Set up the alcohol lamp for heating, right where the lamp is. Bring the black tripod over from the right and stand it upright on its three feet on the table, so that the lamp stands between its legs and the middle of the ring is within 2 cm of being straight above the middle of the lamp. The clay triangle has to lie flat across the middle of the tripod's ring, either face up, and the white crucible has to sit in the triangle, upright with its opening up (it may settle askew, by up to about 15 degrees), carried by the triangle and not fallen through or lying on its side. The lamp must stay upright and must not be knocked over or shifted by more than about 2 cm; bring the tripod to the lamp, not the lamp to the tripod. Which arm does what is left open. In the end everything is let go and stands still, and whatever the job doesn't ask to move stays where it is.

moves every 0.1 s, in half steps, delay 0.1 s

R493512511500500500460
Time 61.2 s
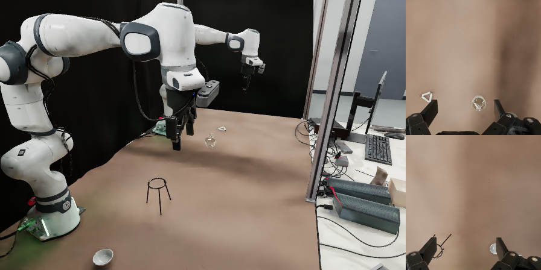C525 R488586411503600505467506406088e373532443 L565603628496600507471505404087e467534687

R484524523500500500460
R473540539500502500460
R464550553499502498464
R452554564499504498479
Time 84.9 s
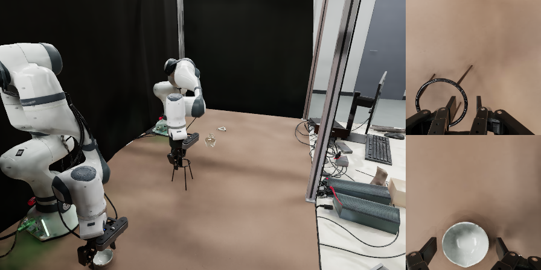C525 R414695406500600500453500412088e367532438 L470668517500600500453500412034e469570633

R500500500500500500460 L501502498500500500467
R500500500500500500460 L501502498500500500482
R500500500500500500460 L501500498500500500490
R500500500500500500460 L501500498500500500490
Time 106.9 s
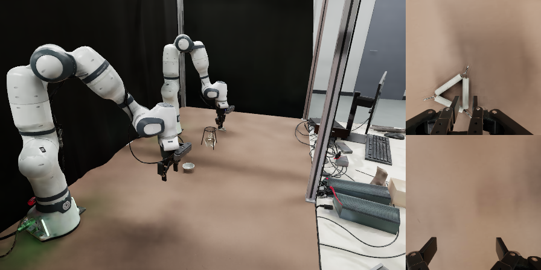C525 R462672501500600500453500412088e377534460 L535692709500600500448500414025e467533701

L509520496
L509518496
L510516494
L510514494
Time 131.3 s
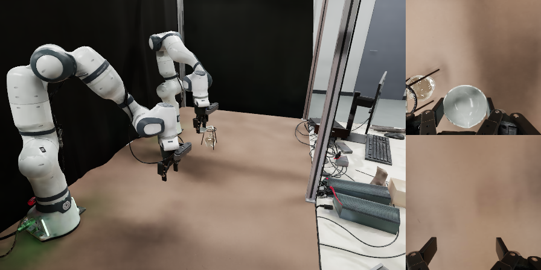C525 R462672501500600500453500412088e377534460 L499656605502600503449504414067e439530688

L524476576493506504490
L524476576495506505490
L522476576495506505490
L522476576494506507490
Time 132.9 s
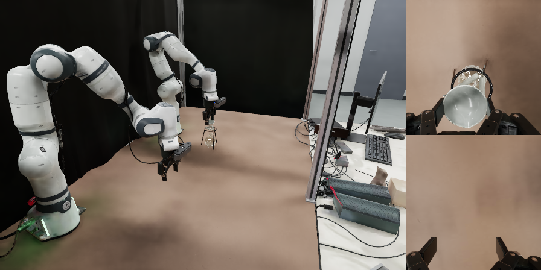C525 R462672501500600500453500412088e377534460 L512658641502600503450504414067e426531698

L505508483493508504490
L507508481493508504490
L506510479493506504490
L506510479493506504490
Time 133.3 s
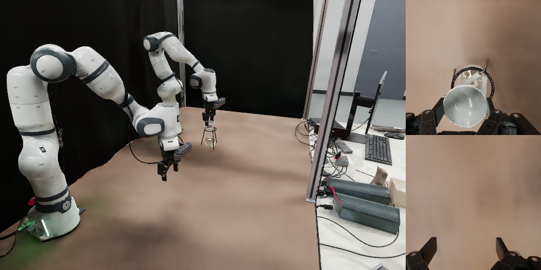C525 R462672501500600500453500412088e377534460 L512659642502600503450504414067e426531698

L506512479492508506490
L506510477494508507490
L506508477494508507490
L507506475494506507490
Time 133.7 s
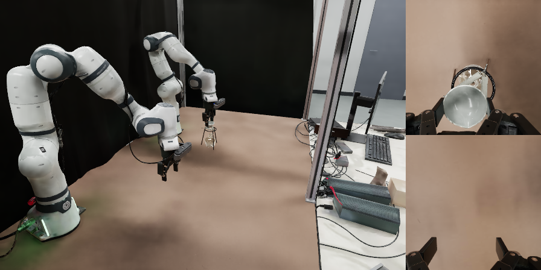C525 R462672501500600500453500412088e377534460 L511660642503600503450504414067e426531698

L507504475492506506490
L508504475492506506490
L507504475492506506490
L506504477494506507490
L505502481495504505490
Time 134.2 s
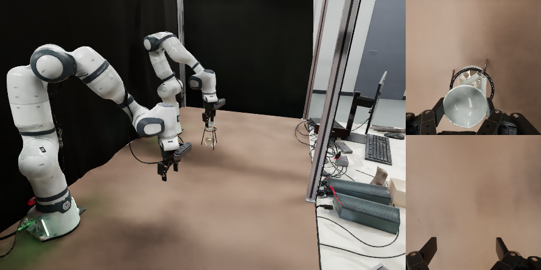C525 R462672501500600500453500412088e377534460 L512661642502600502448503414067e427531698

L506500485
L503498490
L501498496
L498496499
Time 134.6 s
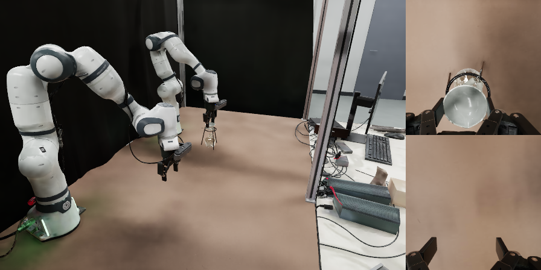C525 R462672501500600500453500412088e377534460 L513661639500600500447500415067e430530697

L496496501
L496496501
L496496501
L496496501
L496496501
L495496503
L497496503
L497496503
L497496503
L497496503
L497496503
L497498503
L497498505
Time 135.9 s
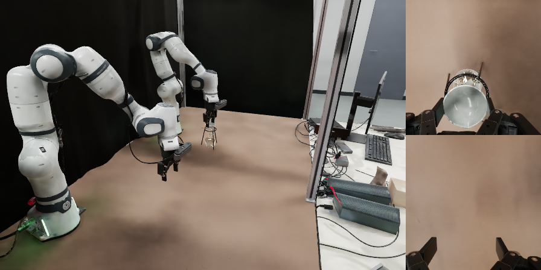C525 R462672501500600500453500412088e377534460 L513661639500600500447500415067e430530697

L497500505
L497500505
L497500503
hold
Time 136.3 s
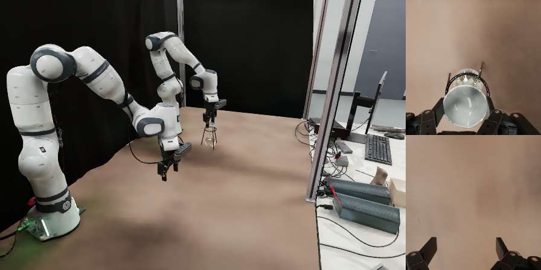C525 R462672501500600500453500412088e377534460 L512661639500600500447500415067e430530697

hold
hold
hold
L500500500501500502521
L500500500502500501521
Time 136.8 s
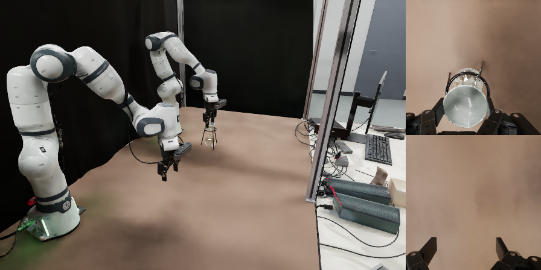C525 R462672501500600500453500412088e377534460 L512661640500600500447500415067e429530697

L502500499500500500521
L503500497500500500514
L503500497
L503500497
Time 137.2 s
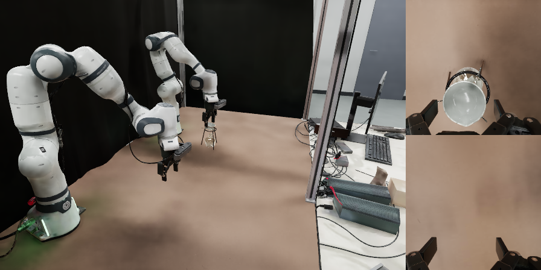C525 R462672501500600500453500412088e377534460 L512661640500600500447500415087e429530697

L503500497
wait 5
L500484500
L500464500
L500436500
L501414502
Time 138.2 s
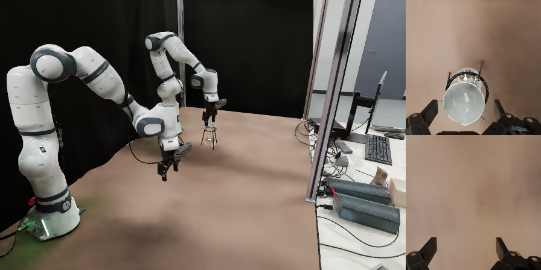C525 R462672501500600500453500412088e377534460 L512659639499600500447500415087e428531698

L499400504
L498394508
L498402508
L498410508
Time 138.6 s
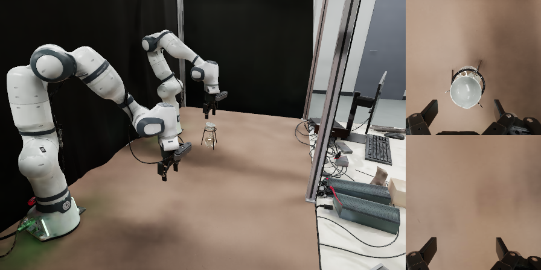C525 R462672501500600500453500412088e377534460 L513645638499600500448499415087e422532701

L498442508
L500470508
L500492508
L500502508
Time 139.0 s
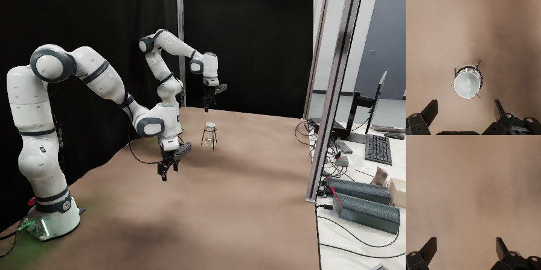C525 R462672501500600500453500412088e377534460 L512636638500600499448500415087e417533703

L500502508
L502502509
L502502507
L502502507
L500502506
L501502504
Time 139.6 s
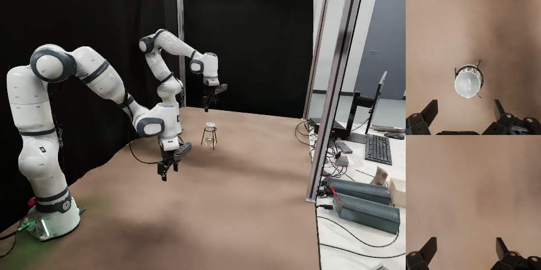C525 R462672501500600500453500412088e377534460 L512636639499600499448499415087e417533704

L501502504
L501500504
L501500504
hold
hold
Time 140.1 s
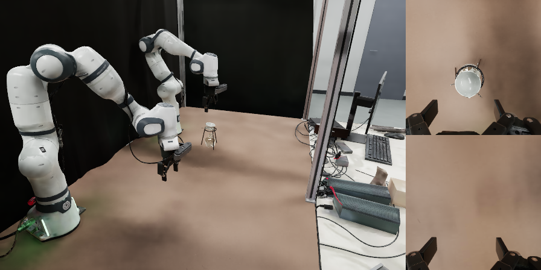C525 R462672501500600500453500412088e377534460 L512636639499600500447500415087e417533704

hold
hold
hold
hold
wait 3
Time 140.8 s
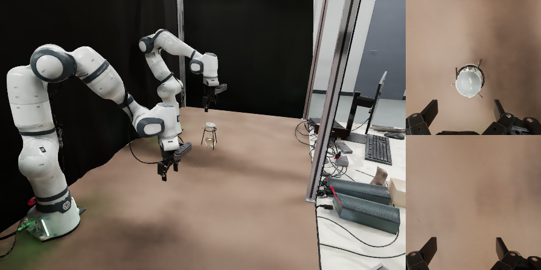C525 R462672501500600500453500412088e377534460 L512636639500600500447500415087e417534704

hold
hold
hold
hold
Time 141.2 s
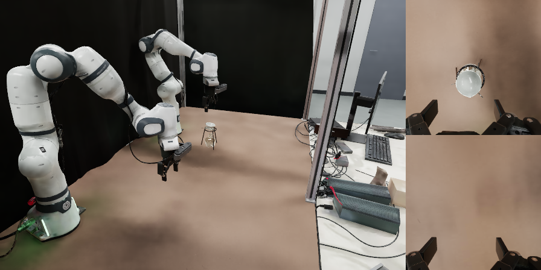C525 R462672501500600500453500412088e377534460 L512636640500600500447500415087e416534704

hold
hold
hold
hold
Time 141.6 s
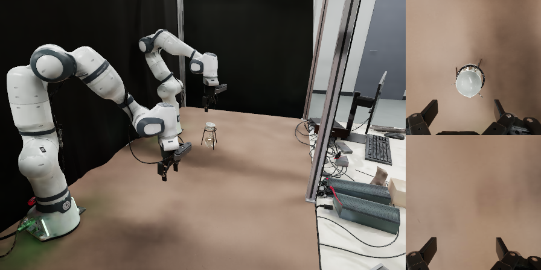C525 R462672501500600500453500412088e377534460 L512636640500600500447500415087e416534704

done
